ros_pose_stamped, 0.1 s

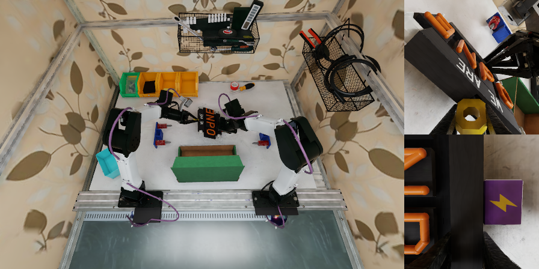R 355 -72 63, 33 44 -84, 2 -89 -46, 24. L 383 58 107, 2 -89 -45, -63 -36 68, 22. Camera -114 -4 840, 49 3 -87, 0 -100 -4
right_pose: {position: {x: 0.3554, y: -0.0718, z: 0.0630}, orientation: {x: -0.958, y: 0.031, z: -0.163, w: 0.234}}
right_gripper: {position: 0.0240}
left_pose: {position: {x: 0.3827, y: 0.0578, z: 0.1074}, orientation: {x: 0.803, y: -0.283, z: 0.184, w: 0.491}}
left_gripper: {position: 0.0224}

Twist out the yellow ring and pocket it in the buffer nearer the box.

right_pose: {position: {x: 0.3554, y: -0.0716, z: 0.0631}, orientation: {x: -0.958, y: 0.031, z: -0.163, w: 0.234}}
right_gripper: {position: 0.0000}
left_pose: {position: {x: 0.3837, y: 0.0587, z: 0.1135}, orientation: {x: 0.833, y: -0.180, z: 0.124, w: 0.507}}
left_gripper: {position: 0.0171}
